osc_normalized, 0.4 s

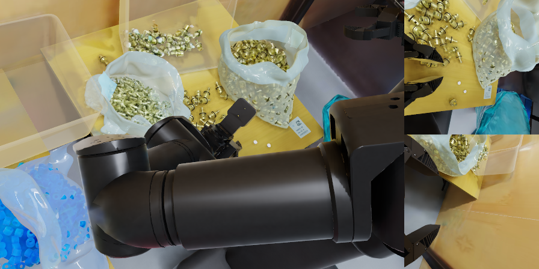R 376 -450 192, 77 29 -56, 36 -93 1, 94. L 260 18 52, 14 -70 -70, -98 -20 0, 29. Camera 51 522 884, 26 -46 -85, -56 -79 25

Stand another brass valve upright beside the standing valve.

[0.000, 0.000, 0.000, 0.000, 0.000, 0.000, -1.00, 0.067, 0.040, -0.005, 0.069, 0.009, -0.069, 0.36]
